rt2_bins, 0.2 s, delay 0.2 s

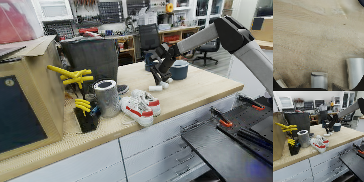R 552 140 19, 57 12 -81, 21 -98 0, 57. Camera -95 582 404, 81 -34 -48, -42 -90 -8

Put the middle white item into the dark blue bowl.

0 128 128 128 128 128 128 58
